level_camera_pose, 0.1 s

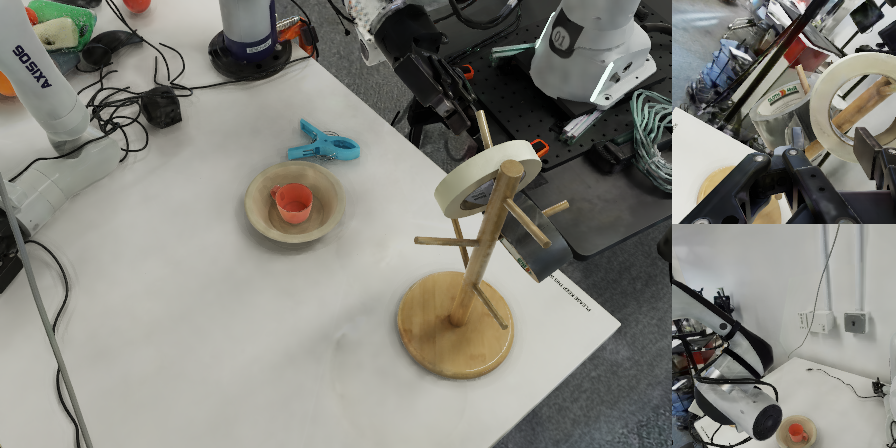R 159 553 522, 48 22 -85, -60 -62 -51, 42. Camera 823, 0 83 56, 100 0 0
R540638380548522415440438449042

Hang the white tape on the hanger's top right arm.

R538635386549521416440438450042
